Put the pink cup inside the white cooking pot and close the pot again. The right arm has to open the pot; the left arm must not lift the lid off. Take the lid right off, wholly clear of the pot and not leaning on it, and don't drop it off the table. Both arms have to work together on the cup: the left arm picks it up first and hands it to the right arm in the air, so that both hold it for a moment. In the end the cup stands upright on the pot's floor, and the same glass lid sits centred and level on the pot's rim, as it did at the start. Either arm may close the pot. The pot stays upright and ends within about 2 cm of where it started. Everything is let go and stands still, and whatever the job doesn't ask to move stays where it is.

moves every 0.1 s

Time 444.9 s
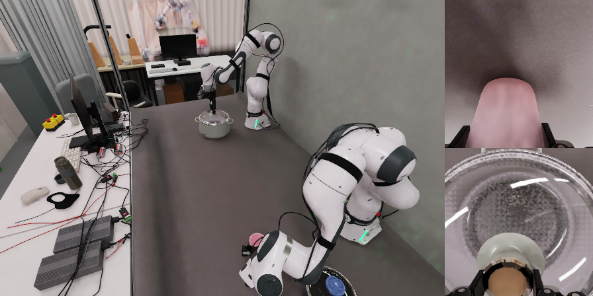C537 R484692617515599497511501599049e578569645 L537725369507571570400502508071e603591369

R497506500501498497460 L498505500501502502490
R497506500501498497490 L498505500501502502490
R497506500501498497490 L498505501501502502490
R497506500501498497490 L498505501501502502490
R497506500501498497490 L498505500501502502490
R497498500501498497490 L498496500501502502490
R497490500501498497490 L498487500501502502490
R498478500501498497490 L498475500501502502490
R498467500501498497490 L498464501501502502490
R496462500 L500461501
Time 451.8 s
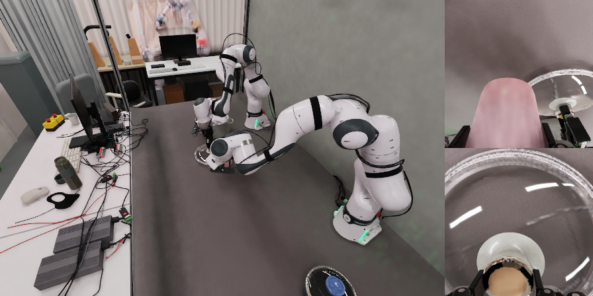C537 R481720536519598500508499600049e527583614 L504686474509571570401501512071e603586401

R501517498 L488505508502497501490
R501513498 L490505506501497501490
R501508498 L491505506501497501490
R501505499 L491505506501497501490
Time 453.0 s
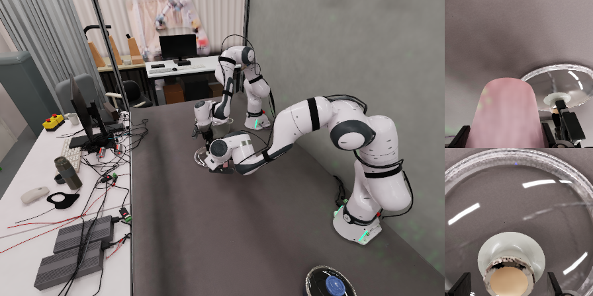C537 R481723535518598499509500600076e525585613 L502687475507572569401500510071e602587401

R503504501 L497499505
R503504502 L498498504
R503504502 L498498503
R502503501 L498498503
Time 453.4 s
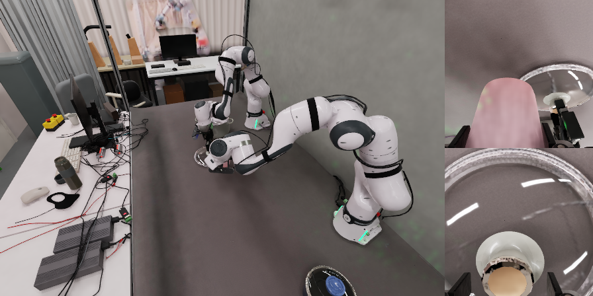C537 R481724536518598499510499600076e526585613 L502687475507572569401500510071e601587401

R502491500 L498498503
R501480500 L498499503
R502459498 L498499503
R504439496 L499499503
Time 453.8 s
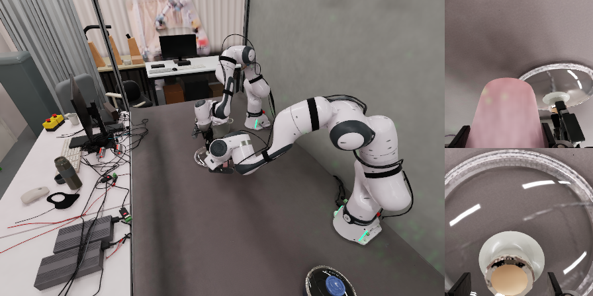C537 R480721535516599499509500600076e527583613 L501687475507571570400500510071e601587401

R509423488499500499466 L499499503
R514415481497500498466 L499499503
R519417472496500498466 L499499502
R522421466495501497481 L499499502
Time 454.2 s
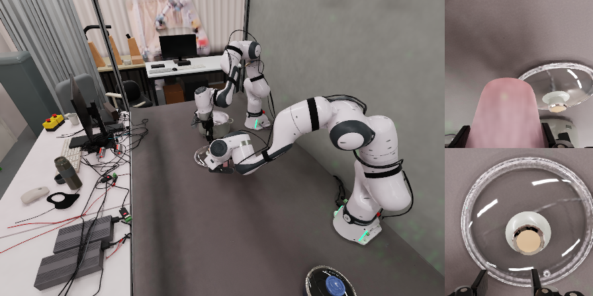C537 R481701530514599497509501600046e535578617 L501687475507571570400500510071e601587401

R524428460495501497500
R525433455495500496500
R527440448495500496500
R528444443495500495500
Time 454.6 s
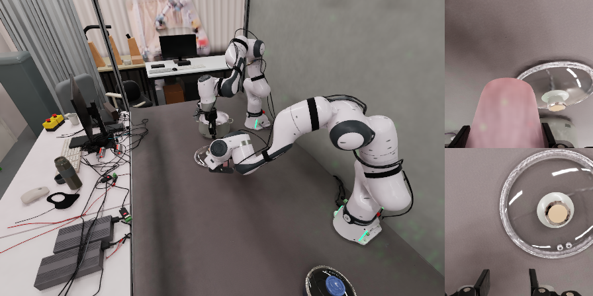C537 R487679516512599492509507599042e541576618 L501687476507571570400500509071e601587402

R530454437496500495500
R530462432497500495500
R527476432498500494500
R522487435499499495500
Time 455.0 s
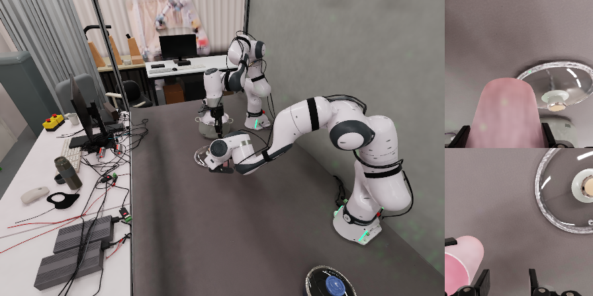C537 R497667498513598488510511599042e540578613 L501687476507571570400500509071e601587402

R514497447500499496500
R509501457501499496500
R504501472501499496500
R500498484501499497500
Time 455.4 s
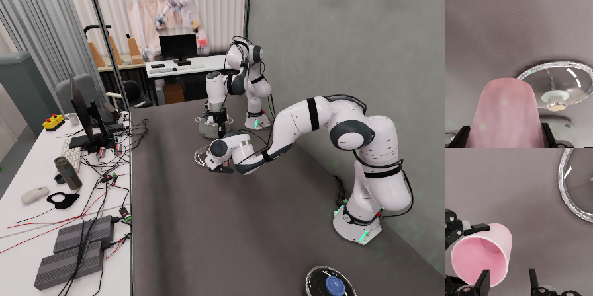C537 R500668486514598487510511599042e536583605 L501687476507571570400500509071e601587402

R498496493501499497500
R499495497
R500495499
R500496499
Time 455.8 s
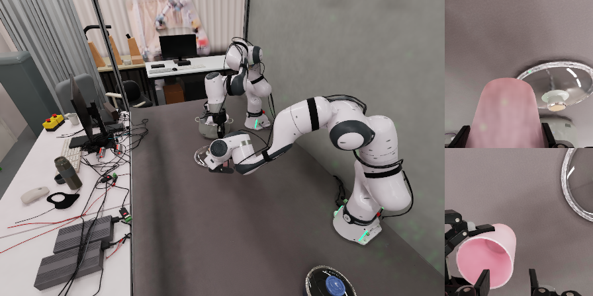C537 R500667485515598487510511599042e535584604 L501687476507571570400500509071e601587402

R501497499
R501497499
R501497499
R501497499
R501497499
R500497498
R500498498
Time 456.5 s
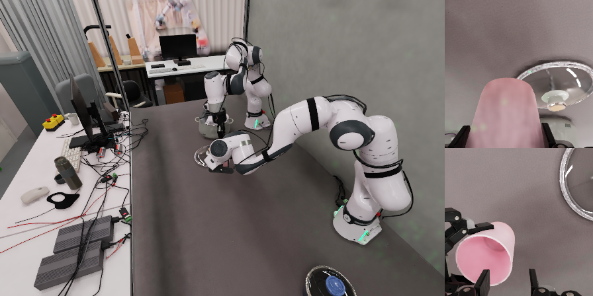C537 R500667485516598488509510599042e535584604 L501687476507571570400500510071e601587402

hold
hold
hold
hold
hold
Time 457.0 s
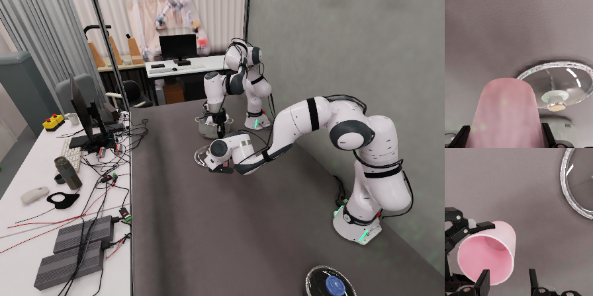C537 R500667484517598488509510599042e535585603 L501687476507571570400500510071e601587402

hold
hold
hold
hold
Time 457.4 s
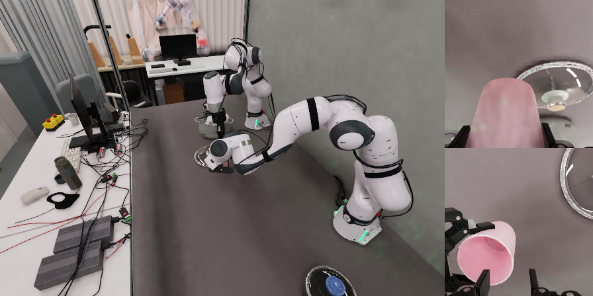C537 R500666485517598488510510599042e534585603 L501687476507571570400500510071e601587402

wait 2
R502510499
R503519498
R505529496
R506536495
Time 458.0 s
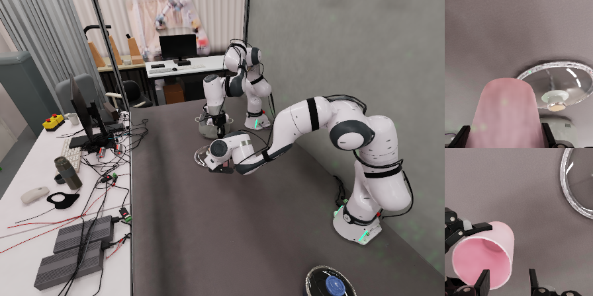C537 R501671484518598489509509599042e533586602 L501687476507571570400500510071e601587402

R507537495
R507534496
R507529497
R506525497
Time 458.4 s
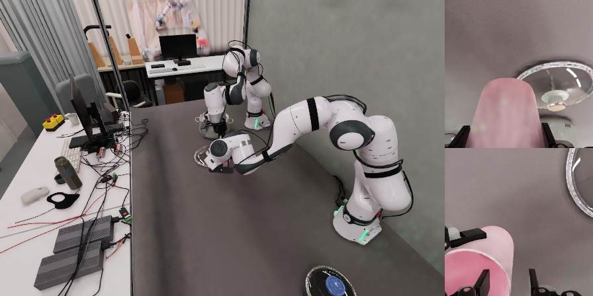C537 R502680483519598490509509599042e531588600 L501687476507571570400500510071e601587402

R505517498499501503460
R503510499499501503460
R502505500499502503460
R501503501499502502473
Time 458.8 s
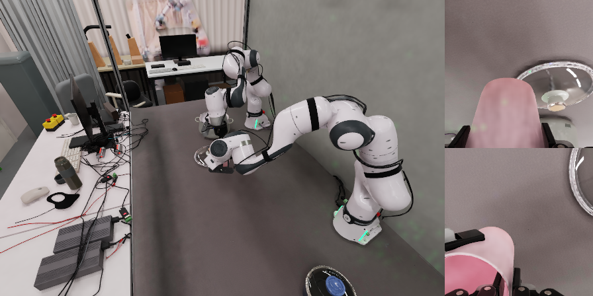C537 R503683482519598489508509599010e531589600 L501687476507571570400500509071e601587402

R501503501499502502487
R502503501499501502493
R502503501499501502493
R502503501499501502493
R502503501
R502503501
R502502502
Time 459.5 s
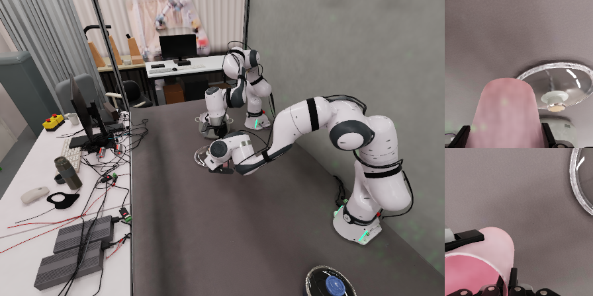C537 R503684482518598489509510599007e531589600 L501687475507571571400500509071e601587402

R502502502
R502500503 L501498502
R502499503 L500497502
R502499503 L500497502
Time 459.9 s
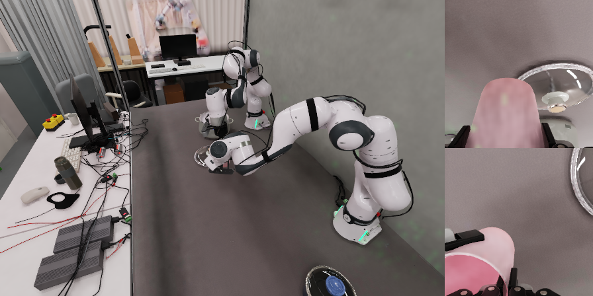C537 R503684482518598489509510599007e531589600 L501688475507571570400500510071e601587402

R502499502 L500497502
R502499502 L500497501
R501499502 L500497501
R501499502 L500497501
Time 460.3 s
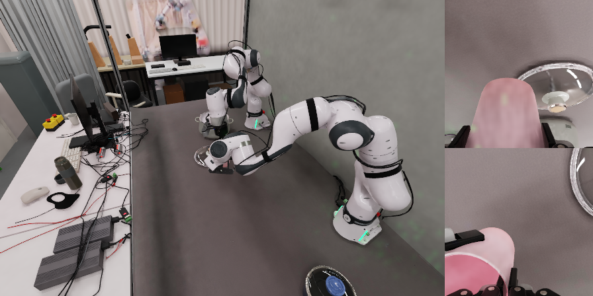C537 R503684482517598488509510599007e532588600 L501687476507571570400500510071e601587402

R501499502 L500497501
R502500502 L500497501
R502500502 L500498501
R502500501 L500498500
R502500501 L500498500
R502500501
R502500501
R502500501
R502501501
R502501501
R502501501
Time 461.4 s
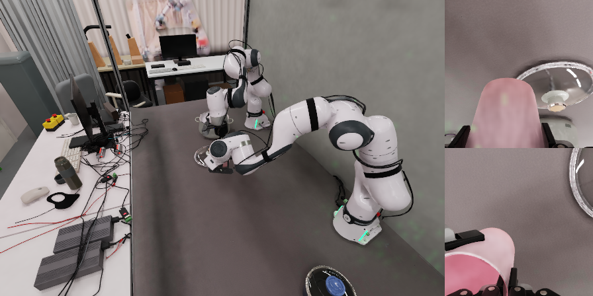C537 R503684482516598488509510599007e532588600 L501687476507571571400500510071e601587402

R502501501
R502501500
R502501500
R502501500 L501499499500500499517
R502501500 L501499499500500499517
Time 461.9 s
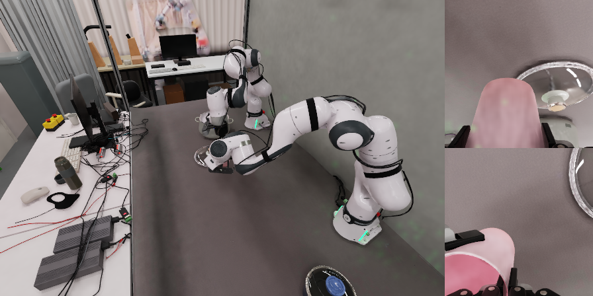C537 R503684483516598488509510599007e533588600 L501687476507571571400500510074e601587402

R502501500 L501499499500500499517
L501500499500500499511
R499498499 L503504496
R498497499 L502505495
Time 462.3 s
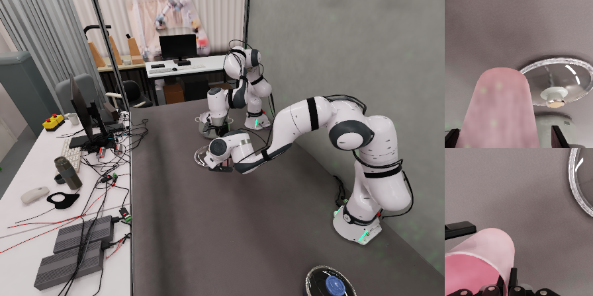C537 R503685483516598489509510599007e533588600 L500685477507570571400500509088e601587402

R499497499 L502506495
R499497499 L502506495
R499497499 L502506495
R499497499 L502506495
R499497499 L502506495
R499493510 L502498487
R500490522 L501491480
R499487543 L500480471
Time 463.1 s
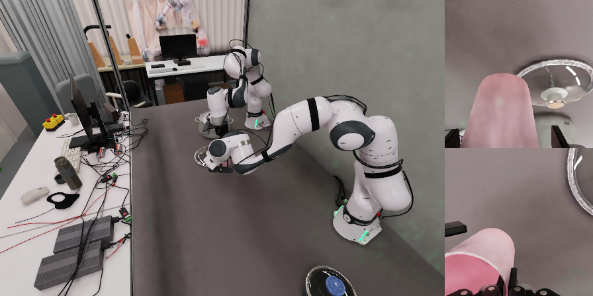C537 R504684484517598488511510599007e534586602 L500684474507570571400501509088e602587401

R499484562 L499470465
R496485578 L499464462
R494487588 L499463461
R492491594500498502494 L500464462
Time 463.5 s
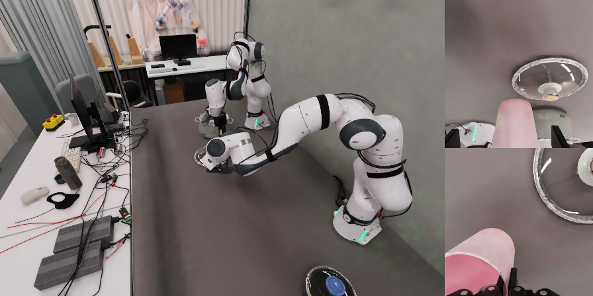C537 R502680503519597488511510599007e541578613 L499674464507569572400501509088e605584397

R491494595500498503494 L499466463
R490496595500498503494 L499472469
R490497593499498503494 L499477474
R490497592499498502494 L500487484
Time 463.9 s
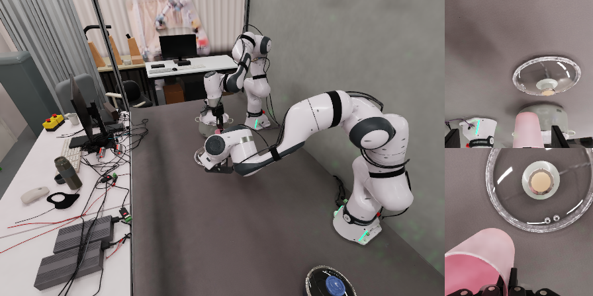C537 R498679529518598489511509599006e554571627 L499664454507569572400500509088e608581395

R491496591499498502494 L500495492
R491495590499498502494 L500500496
R493495589 L501502498
R495494589 L500502498
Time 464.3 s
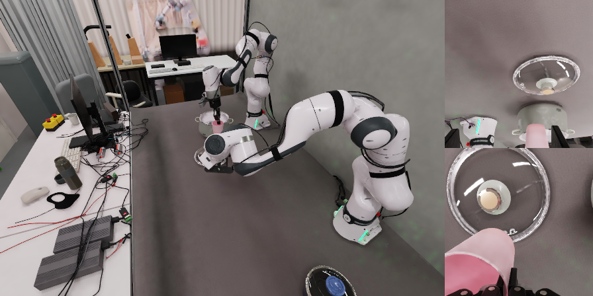C537 R493678552517598488512510599006e565569636 L499663453507569572400501509088e609581395

R495493588 L500502498
R495493587 L500502498
R495493587501497501494 L500502498
R494494588501497501494 L500502498
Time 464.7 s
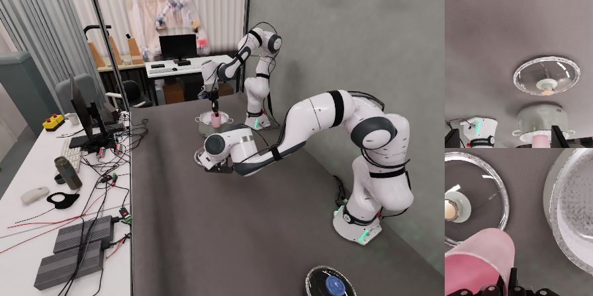C537 R490677579518597486513512598006e576569645 L499663453507570571400501509088e609581395

R493494590502496501494 L500502499
R492494591503496502494
R491494591503496502494
R493498584503496501494
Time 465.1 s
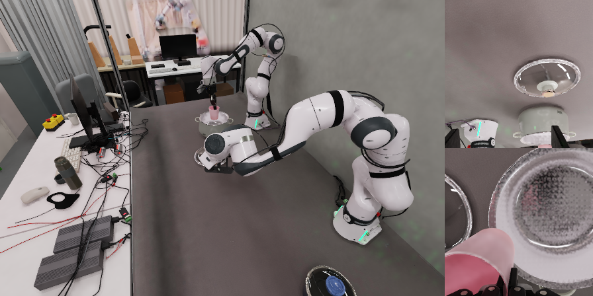C537 R486676604517597485513513598006e583571649 L499664453507570571400501510088e609581395

R494501577503496501494
R497509558503496501494
R500515542504496500494
R502512526504496500494
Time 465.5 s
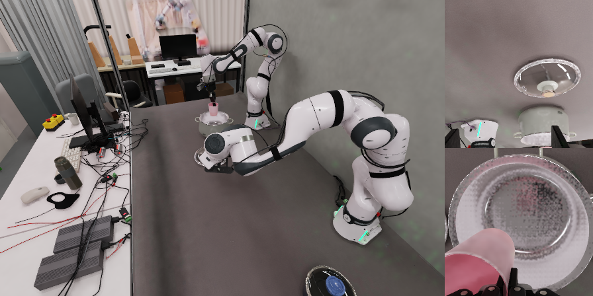C537 R485679620517597484513514598006e584571649 L499664453507570571400501510088e609581395

R500507516504496501494
R498503512504496502494
R497501512504496502494
R497501512504496502494
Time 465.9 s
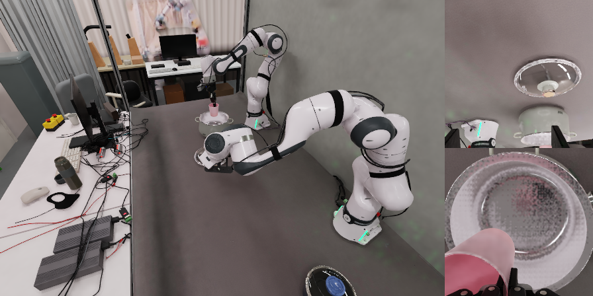C537 R485680620517597484513514598006e584571649 L499664453507570571400501510088e609581395

R497501512504496501494
R497501512504496501494
R497500512504496501494
R497500512504496501494
R497500512504496501494
R497500512504496501494
R497500512504496501494
R498500510503497501494
R498500506502498501494
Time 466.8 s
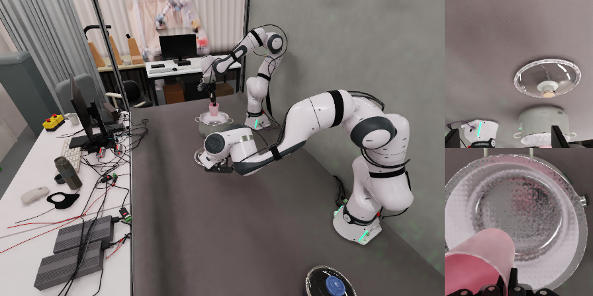C537 R485681623517598487511512599006e585571649 L499664453507570571400501510088e609581395

R498499503
hold
hold
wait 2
R499510501
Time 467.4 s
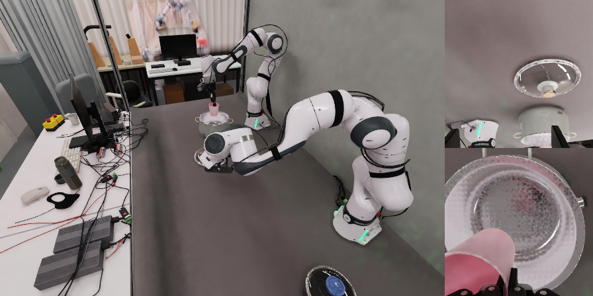C537 R484681623517598488510511599006e584571649 L499664453507570571400501510088e609581395

R499521501
R499540501
R500556502
R501566501
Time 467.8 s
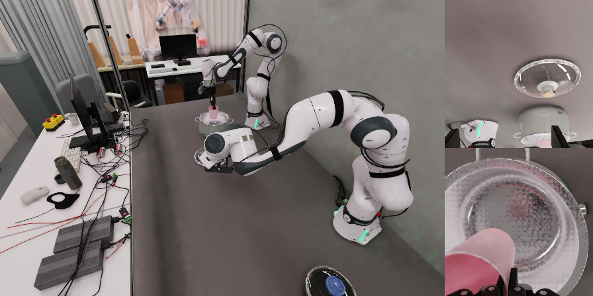C537 R484690624514598488509510599006e581570648 L499664453507570571400501510088e609581395

R501570500
R501562499500500497494
R501554497499501497494
R501541495498501497494
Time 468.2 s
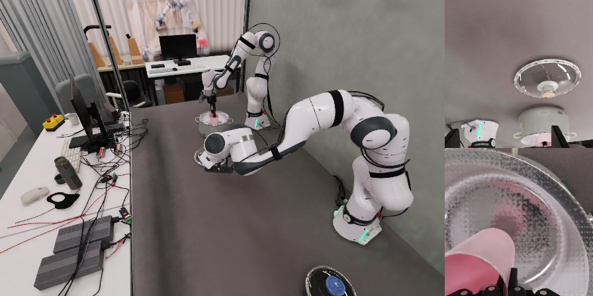C537 R484707626515598491508508599006e568569645 L499664453507570571400501510088e609581395

R501531493497502498494
R501524492497502498494
R502520492497502499494
R503515492497502499494
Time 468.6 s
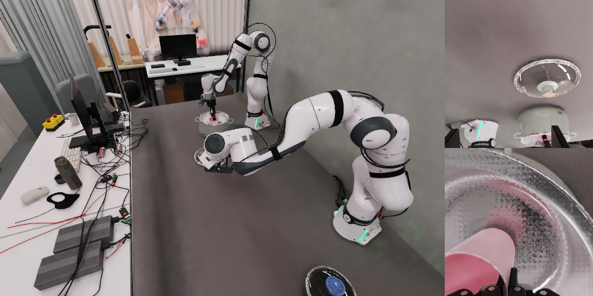C537 R483714626516598491508508599006e561568644 L499664453507570571400501510088e609581395

R503511492497502499494
R504507492497502499494
R503505492497502499494
R503505492498502499494
R503505492498502499494
R503505492498502499494
R503505492498502499494
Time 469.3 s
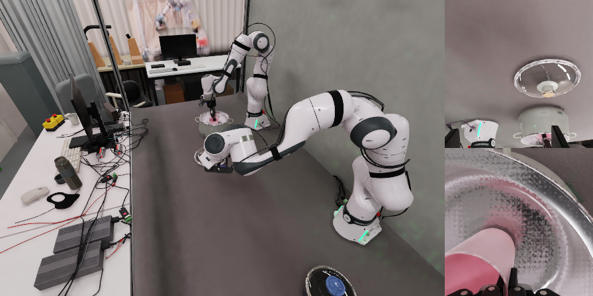C537 R483715626516598491507508599006e560569644 L499664453507570571400501510088e609581395

R503505492498502499494
R503505493498502499494
R503504495
R501503498
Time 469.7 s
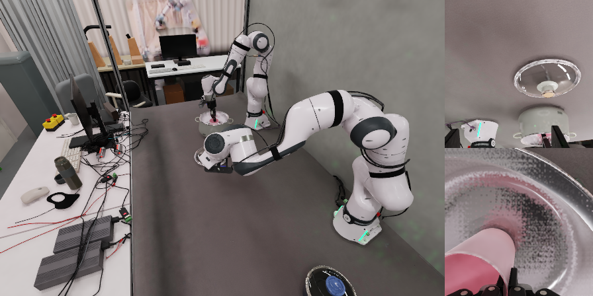C537 R484716624516598489509510599006e559569643 L499664453507570571400501510088e609581395

hold
hold
hold
R500500500499501500529
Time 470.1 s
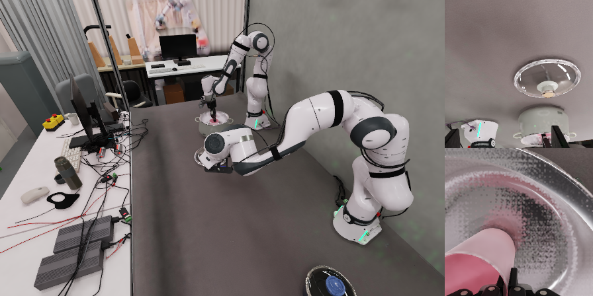C537 R484716624516598489509510599006e559569643 L499664453507570571400501510088e609581395

R500500500499501500529
R500500500499500500529
R501500500500500500519
R501500500500499500507
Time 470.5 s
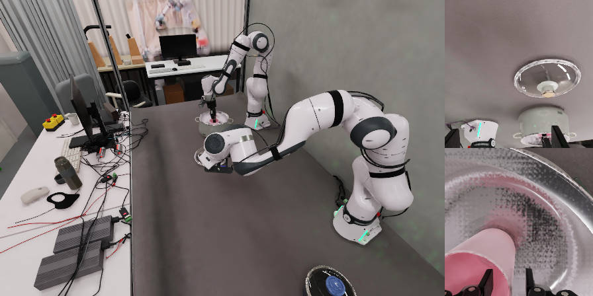C537 R484716624516598488510510599035e559569644 L499664453507570571400501510088e609581395

hold
hold
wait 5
R500489500
R500477500
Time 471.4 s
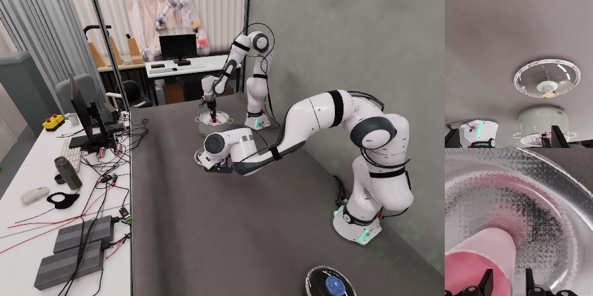C537 R484716624516598488509510599035e560569644 L499664453507570571400501510088e609581395

R500455500
R500434500
R499421496501501500540
R500416493502502501540
